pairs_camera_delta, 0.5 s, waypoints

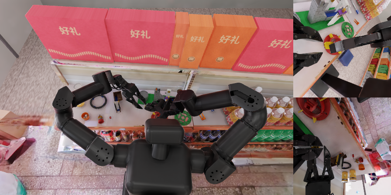R 2 65 1078, -64 8 77, -61 -66 -44, 3. L -26 53 1120, 60 66 46, -62 74 -25, 31. Camera 1088, 1 -53 -85

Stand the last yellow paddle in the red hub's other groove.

R: position x=+10 y=-7 z=-33 rotation rx=+0.2 ry=-0.5 rz=+0.0 grip=-3 | L: position x=-20 y=-21 z=-14 rotation rx=+0.1 ry=+0.0 rz=-0.1 grip=+1
